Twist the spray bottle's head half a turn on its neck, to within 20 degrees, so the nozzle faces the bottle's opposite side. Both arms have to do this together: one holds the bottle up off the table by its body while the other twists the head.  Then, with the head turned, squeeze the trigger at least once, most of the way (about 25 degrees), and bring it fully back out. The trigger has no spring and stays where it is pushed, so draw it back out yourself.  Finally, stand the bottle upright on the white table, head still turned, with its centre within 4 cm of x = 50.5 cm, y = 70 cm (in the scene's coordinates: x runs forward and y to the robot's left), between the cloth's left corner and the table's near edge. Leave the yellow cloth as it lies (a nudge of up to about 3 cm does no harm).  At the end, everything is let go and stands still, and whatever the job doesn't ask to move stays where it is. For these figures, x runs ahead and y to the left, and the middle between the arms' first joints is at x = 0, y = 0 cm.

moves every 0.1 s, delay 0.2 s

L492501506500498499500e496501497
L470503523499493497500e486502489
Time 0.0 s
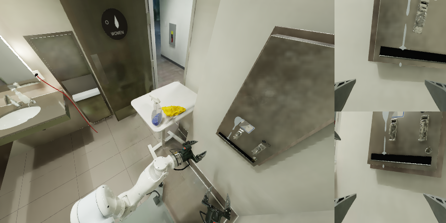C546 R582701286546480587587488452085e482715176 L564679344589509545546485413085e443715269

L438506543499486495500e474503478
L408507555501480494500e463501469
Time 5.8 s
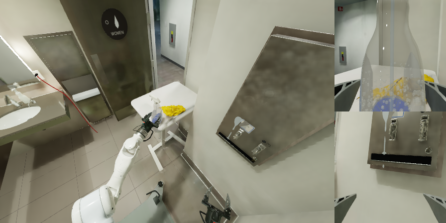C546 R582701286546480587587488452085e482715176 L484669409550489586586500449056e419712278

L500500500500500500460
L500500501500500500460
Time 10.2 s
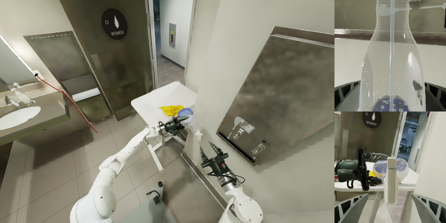C546 R558651332469506595593479532056e540688210 L544655384593472522528596502056e417691313

L498494501
L498494501
L498493501
L498493501
L499494501
L499495501
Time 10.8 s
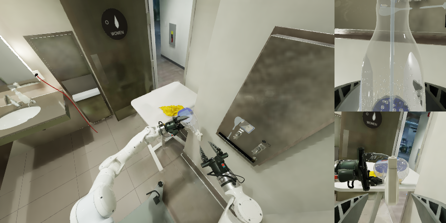C546 R558651332469506595592479532056e540688210 L544655384593472522529596503056e417691313

L499495501
L499495501
L499495501
L499496501
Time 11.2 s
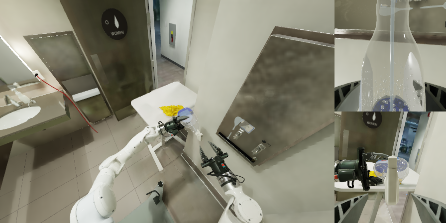C546 R558651332469506595592479532056e540688210 L544655384593471522529596503056e417691313

L499497501
hold
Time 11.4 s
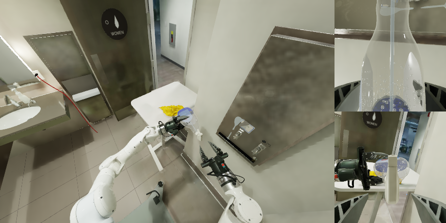C546 R558651332469506595592479532056e540688210 L544654384593471522529596503056e417691313

hold
hold
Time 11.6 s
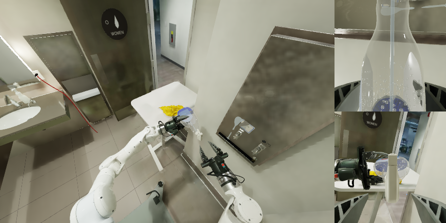C546 R558651332469506595592479532056e540688210 L544654384593471522529596503056e417691313

hold
R498501511
R496503521
R494504530
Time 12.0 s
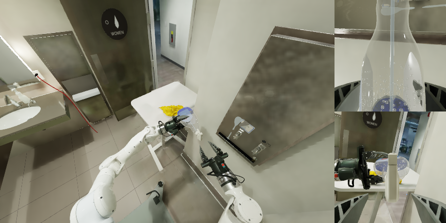C546 R557651334468506595592479532056e540687211 L544654384593471522529596503056e417691313

R495504534
R496503522
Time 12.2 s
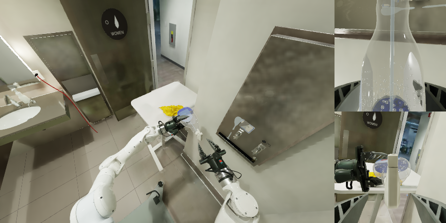C546 R556651340468506595592479532056e539685215 L544654384593471522529596503056e417691313

R499503511
R501501509501500500500
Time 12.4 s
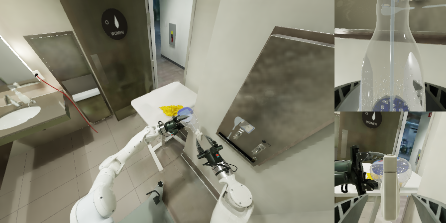C546 R554652345468506594592479533056e539684217 L544654384593471522529596503056e417691313

R499501506501500500460
R501501502500501500460
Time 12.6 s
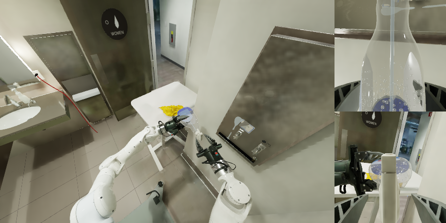C546 R554652347468505595592479533056e538683219 L544654384593471522529596503056e417691313

R501501500500501500460
R500501500500500500475
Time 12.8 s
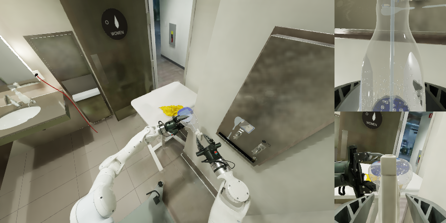C546 R554652348468505595592479532025e538683219 L544654384593471522529596503056e417691313

R501501500499500500475
R501501500499500500475
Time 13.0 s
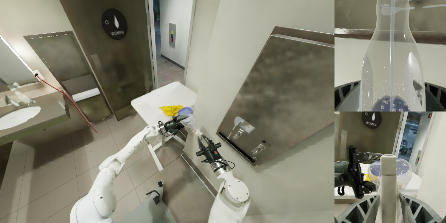C546 R554652348468505595592479532026e538683219 L544654384593471522529596503056e417691313

R500501499504500488490
R501501499508499476490
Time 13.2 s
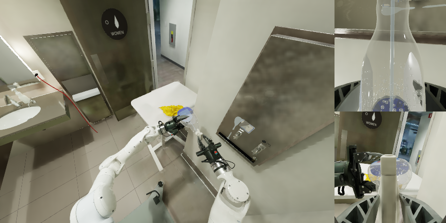C546 R554652348468505595592479532026e538683219 L544654384593471522530595503056e417691313

R501501499512498463490
R501501500515498453490
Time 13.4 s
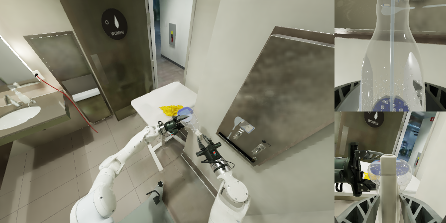C546 R554652348468505595587461531026e539682218 L544654384593471522529596503056e417691313

R500501500516498449490
R500501499516497449490
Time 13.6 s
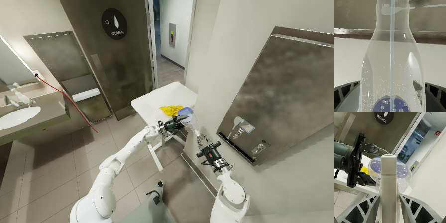C546 R554652348468505595567430526026e541682215 L544654384593471522529596503056e417691313

R500501499516497449490
R501502499517497449490
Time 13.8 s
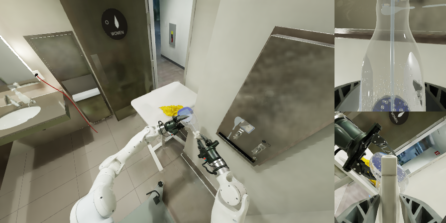C546 R554652348468505595534407516026e544681213 L544654384593471522529596503056e417691313

R500502499517497450490
R500502499516497450490
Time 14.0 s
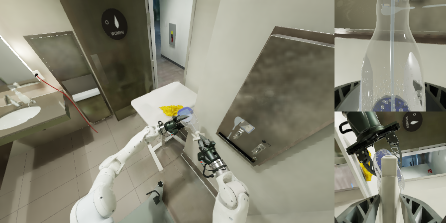C546 R554652348468505595495400503026e546680211 L544654384593471522529596503056e417691313

R500501499516497449490
R500502499517497446490e521477483
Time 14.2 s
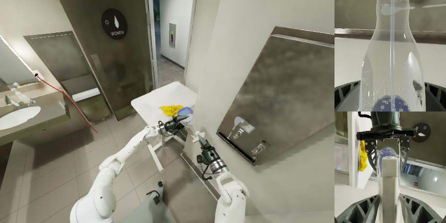C546 R554652348468504595461409491025e548679209 L544654384593471522529596503056e417691313

R500502499518497443490e522472483
R500503499518496443490
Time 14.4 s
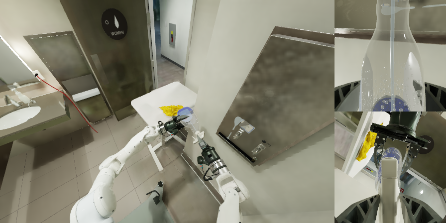C546 R554652348469504595431430480025e551675206 L544654384593471522529596503056e417691313

R500502499515497452490
R501502499513498458490
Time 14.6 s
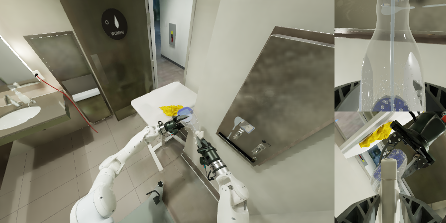C546 R554652348468504595409470471025e554670204 L544654384593471522529596503056e417691313

R501502499509498469490
R501501500506499480490
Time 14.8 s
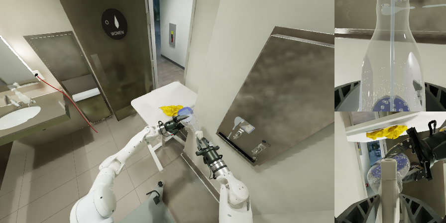C546 R554652348468504595405503468025e556667203 L544654384593471522529596503056e417691313

R501502500503500491490
hold
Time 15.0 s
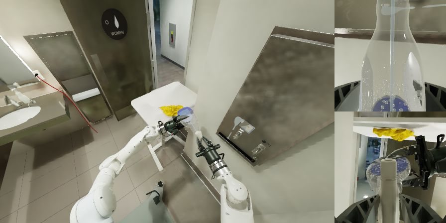C546 R554652348468505595407519467025e557665202 L544654384593471522529596503056e417691313

R499499497501499501531 L498500497497500500490
R498496495503498502531 L495499495494500499490
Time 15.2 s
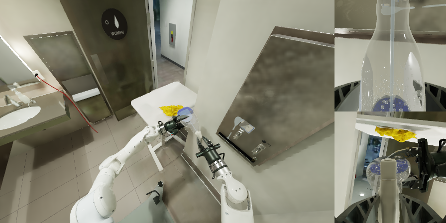C546 R554652348468505595408520468025e557665202 L544654384593471522529596503056e417691313

R494491491507496504525 L491498491490499497490
R491485488511494505507 L487499488485499497490
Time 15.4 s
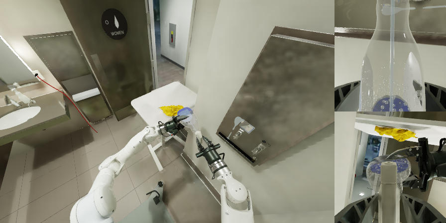C546 R554651347466503594408520467049e557665202 L543653383593471523530595499056e415691312

R490485486511494507500 L486499484483500497490
R491485486511495508500 L485497484483500496490
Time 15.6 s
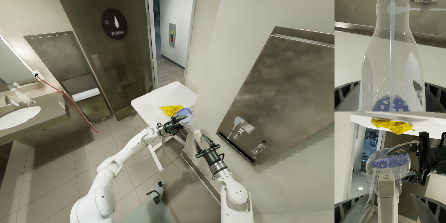C546 R551648344462494592409519464055e556667201 L540653381592471527533594488056e412693309

R489485485511494508500 L486499483483500496490
R488484485511494508500 L486499483483499496490
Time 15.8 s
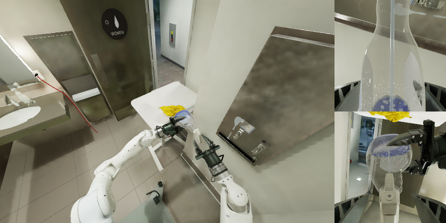C546 R550645342460485590409517462056e555670201 L537652378591472531536590476056e409695306

R489483486511495508500 L486498484484499497490
R490485487510496508500 L487497485486500497490
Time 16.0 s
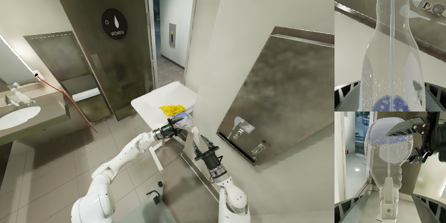C546 R547641339457475587410515459056e554673200 L534652375590473535539585465056e407697301

R492490491507497506500 L491498489490500498490
R493492492505498504500 L493500492492500499490
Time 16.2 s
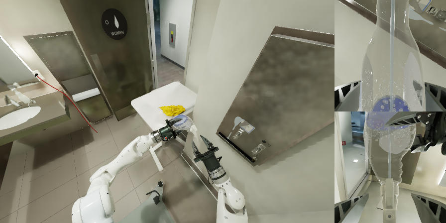C546 R545638336456466583410512458056e553676200 L531651372589475538541580456056e405699298

R494490492505498504500 L493500493492500498490
R495491493505499504500 L494500493493500498490
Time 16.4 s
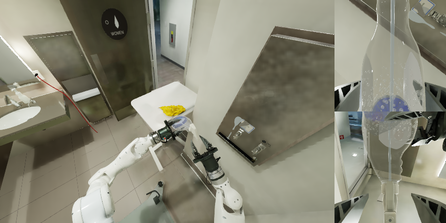C546 R544637335456463582411511457056e552678200 L530651370589476540542576451056e405700296

R495493494504499503500 L495501494495500499490
R495493494504499503500 L495500495495500500490
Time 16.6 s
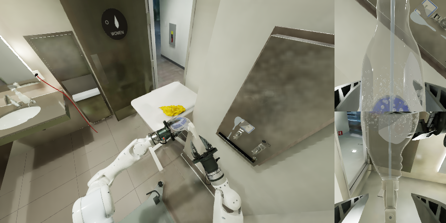C546 R543635333456459580411510456056e551679200 L529650369588477541544573447056e404700294

R497494496503499502500 L497501497497500500490
R497495497502499502484 L498500497497500499490
